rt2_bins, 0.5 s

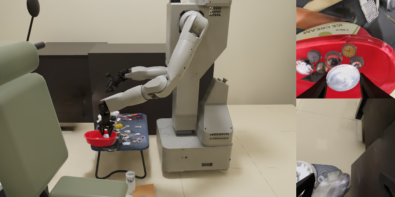R 588 -309 243, 77 -11 -63, 0 -98 18, 89. L 566 202 79, 0 0 -100, -92 40 0, 45. Base. Head 0 75. Camera 398 1864 943, -6 -94 -34, -100 7 0

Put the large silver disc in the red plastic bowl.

0 128 128 128 128 128 128 2 125 127 109 128 130 128 94 128 128 128 128 128
